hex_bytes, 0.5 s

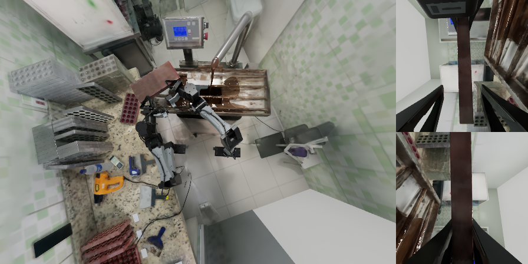R -194 608 359, -85 3 53, -3 -100 2, 24. L -291 603 254, -4 -1 100, -1 100 1, 64. Camera 957, -3 99 12, 100 3 0

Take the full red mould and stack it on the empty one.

8247FF802802821808FFF7F67FA8048087E9809564
